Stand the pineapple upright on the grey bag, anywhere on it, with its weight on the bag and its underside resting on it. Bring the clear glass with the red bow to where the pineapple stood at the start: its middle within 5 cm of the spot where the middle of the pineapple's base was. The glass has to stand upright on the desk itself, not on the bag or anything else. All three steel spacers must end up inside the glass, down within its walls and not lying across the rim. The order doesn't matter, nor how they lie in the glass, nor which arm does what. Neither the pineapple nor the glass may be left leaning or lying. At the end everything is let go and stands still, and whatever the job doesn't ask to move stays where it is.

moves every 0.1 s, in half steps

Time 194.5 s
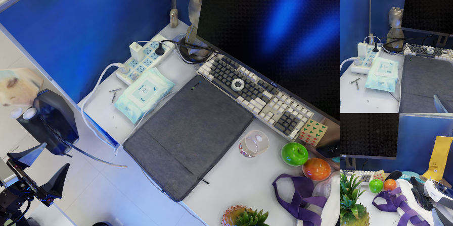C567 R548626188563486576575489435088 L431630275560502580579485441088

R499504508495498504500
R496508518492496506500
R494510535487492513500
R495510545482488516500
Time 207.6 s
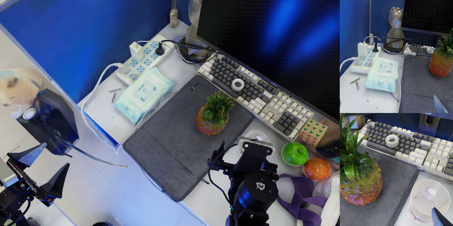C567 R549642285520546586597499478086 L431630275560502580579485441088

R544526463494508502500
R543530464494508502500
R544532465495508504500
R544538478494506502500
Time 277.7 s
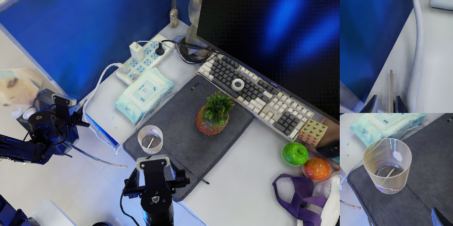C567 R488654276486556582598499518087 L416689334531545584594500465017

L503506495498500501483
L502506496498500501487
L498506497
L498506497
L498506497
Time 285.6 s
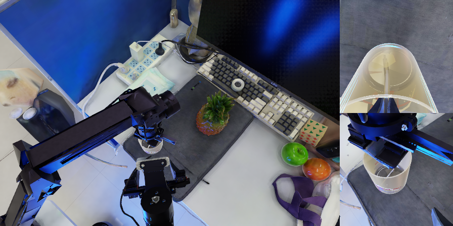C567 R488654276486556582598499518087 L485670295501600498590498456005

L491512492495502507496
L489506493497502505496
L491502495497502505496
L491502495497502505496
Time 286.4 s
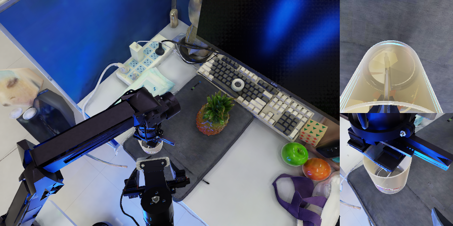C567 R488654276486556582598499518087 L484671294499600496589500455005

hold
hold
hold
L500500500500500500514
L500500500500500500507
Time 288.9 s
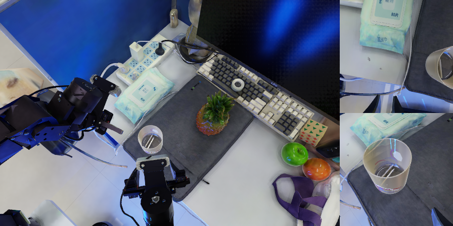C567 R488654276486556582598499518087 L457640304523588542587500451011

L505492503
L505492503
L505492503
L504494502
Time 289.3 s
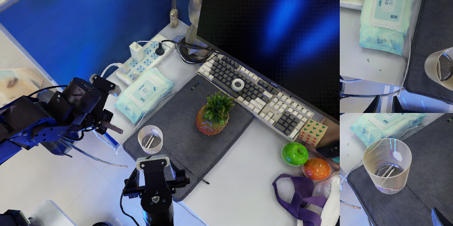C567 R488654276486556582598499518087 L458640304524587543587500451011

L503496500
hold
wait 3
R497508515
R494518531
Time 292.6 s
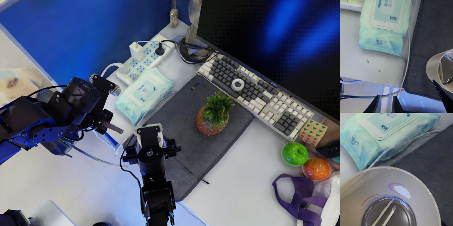C567 R483666298485559579598499519077 L458639304525587543587499451011

R499476506506500501490
R499482506
R501494502
hold
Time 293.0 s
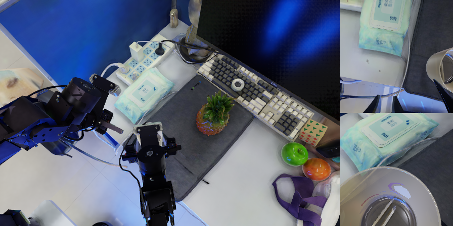C567 R483663299485557581598499519077 L458639304525587543587499451011

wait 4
R514502486500504500490
R529502475500508500490
R547498466503512500490
R557496460503514500490
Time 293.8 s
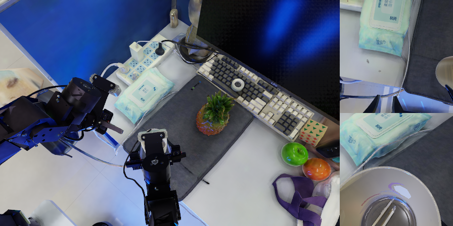C567 R488664293488558581599499516077 L458639304525587543587499451011

R563496458503516500490
R562496456503518500490
R559498456503516500490
R559498456501516502490
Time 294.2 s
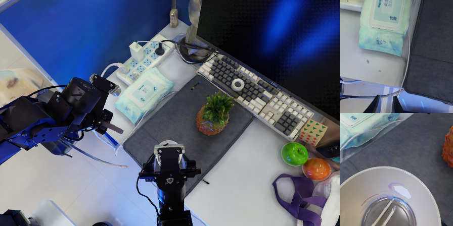C567 R500663284495557582600498507077 L458639304525587543587499451011

R561500457501516502490
R559500456501516502490
R558502454503516500490
R560502453502516499490
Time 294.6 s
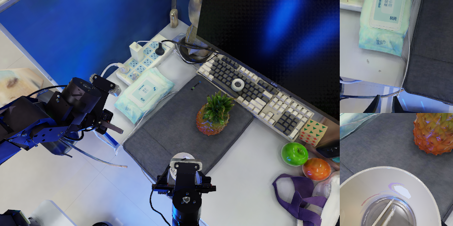C567 R511662274502557582600499498077 L458639304525587543587499451011

R561500455500516500490
R561502455500516500490
R561504455501516502490
R560506453501516502490
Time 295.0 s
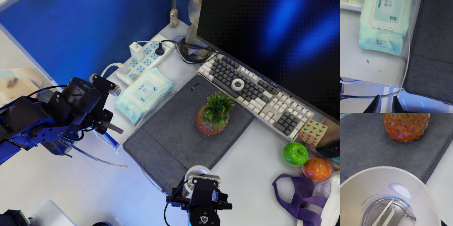C567 R522662265510557582599498489077 L458639304525587543587499451011

R560504453500516500490
R560502453500516500490
R560504453500516500490
R560506453500516500490
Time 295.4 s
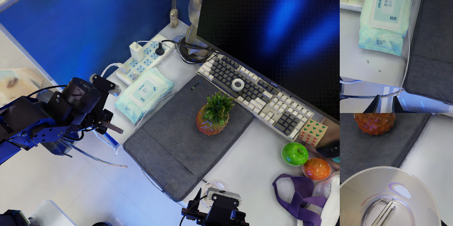C567 R533661256518556581598498479077 L458639304525587543587499451011

R557506453500514500490
R557506453500514500490
R557506453500514500490
R557508453500514500490
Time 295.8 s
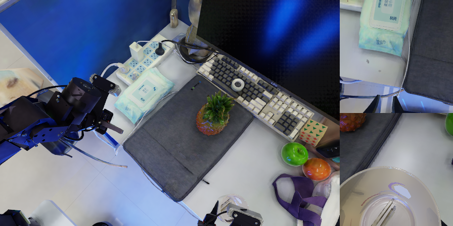C567 R545661246526556579595498469077 L458639304525587543587499451011

R554512452498512501490
R554516452498512501490
R538536467498508501490
R524556481
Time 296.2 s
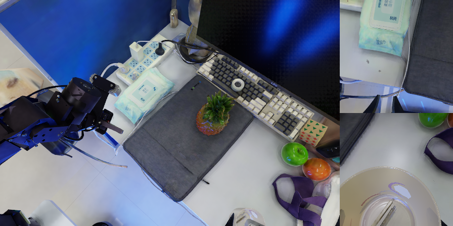C567 R554664238532556577593499462077 L458639304525587543587499451011

R508564494
R503560498
R501546502
R501538502
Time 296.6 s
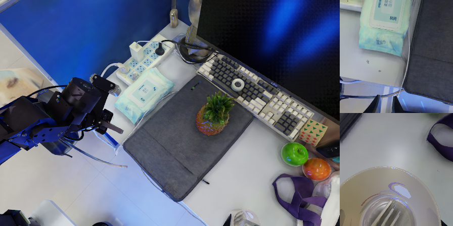C567 R554673238531556577593499463077 L458639304525587543587499451011

R501524502
R502514499
R502510499500502500514
R500512497498502501511
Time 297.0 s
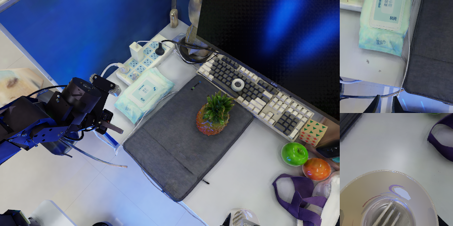C567 R555673238532554578593499463082 L458639304525587543587499451011

R500514497497502500508
R498522491494502502500
R498520491494502502500
R498514494
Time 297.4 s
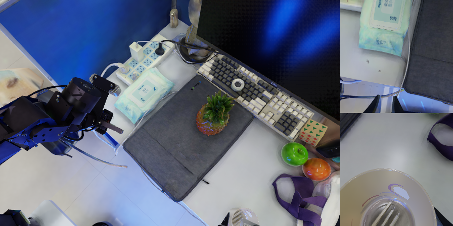C567 R555674238532555577593499463086 L458639304525587543587499451011

R494498482
R486486470
R476462447
R470448429
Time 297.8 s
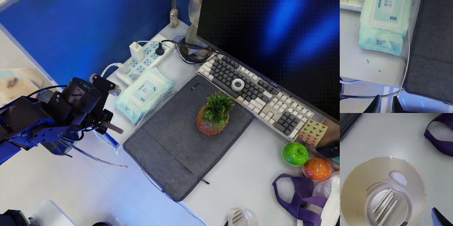C567 R552669231532555577593498463086 L458639304525587543587499451011

R467446419
R467452419
R473468437
R480482455494500502500
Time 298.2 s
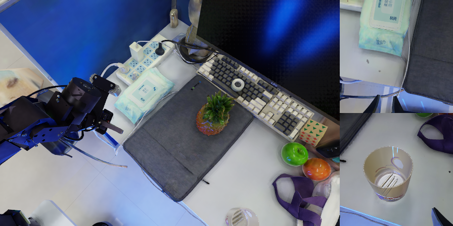C567 R546659218532554578593499463086 L458639304525587543587499451011

R489498473
R496504488
R499506496
hold
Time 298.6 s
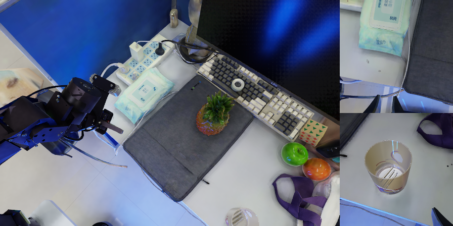C567 R545659216532555577593498463086 L458639304525587543587499451011

hold
hold
hold
hold
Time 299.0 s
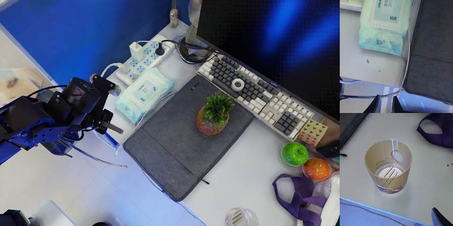C567 R545659216532556577593498463086 L458639304525587543587499451011

hold
hold
hold
hold
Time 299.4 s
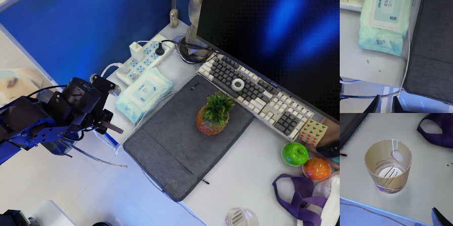C567 R545659216532556577593498463086 L458639304525587543587499451011

hold
hold
hold
hold
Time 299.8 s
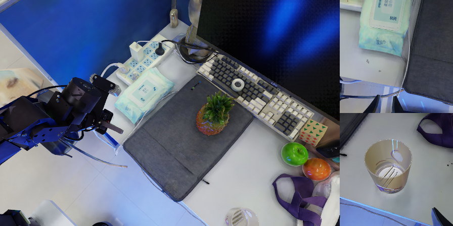C567 R545659216532556577593498463086 L458639304525587543587499451011

done
